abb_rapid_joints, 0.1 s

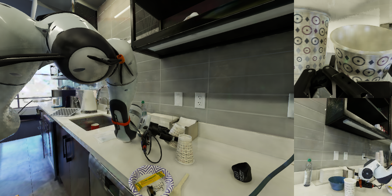R joints -51 45 57 -120 -133 103 133, 703 -141 76, 64 -71 -29, 75 67 1, 75. Camera 118 -462 346, 73 68 -8, 68 -73 0
MoveAbsJ [-51.2,44.5,56.7,-120.0,-133.4,103.2,133.4], vmax, fine, tool0;
g_MoveTo 75.1;

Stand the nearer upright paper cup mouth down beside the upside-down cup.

MoveAbsJ [-51.0,44.8,56.6,-120.0,-133.5,103.0,133.2], vmax, fine, tool0;
g_MoveTo 75.4;
